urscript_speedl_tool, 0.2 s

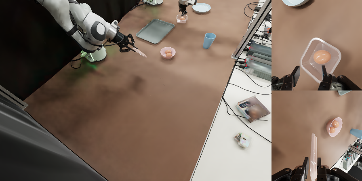R -59 658 798, 70 71 4, 61 -63 48, 20. L 384 766 1415, 11 87 48, 33 43 -84, 48. Camera 863, -6 82 57, 100 8 0

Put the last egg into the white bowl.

speedl(in_tool([0.000, 0.000, 0.000, 0.00, 0.00, 0.00]), a=5) # right
rq_move(254) # right
speedl(in_tool([-0.001, -0.002, -0.003, -0.02, -0.01, -0.01]), a=5) # left
rq_move(114) # left
